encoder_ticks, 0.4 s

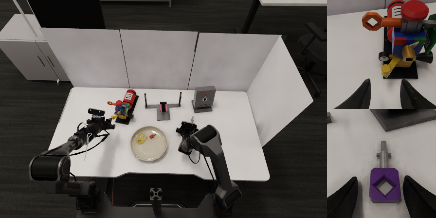R joints 37 128 -46 55 -55 -12, 408 -181 11, 85 -19 -49, -22 -98 1, 50. L joints -2 81 -31 45 -11 -37, 358 281 137, 76 -12 -64, -16 -99 0, 31. Camera -153 -35 1028, 55 2 -83, 5 -100 1
2473,3506,1523,2676,1426,1915,50,2024,2964,1698,2560,1919,1625,31

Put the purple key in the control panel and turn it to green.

2468,3506,1521,2676,1427,1916,50,2024,2964,1698,2560,1919,1625,32
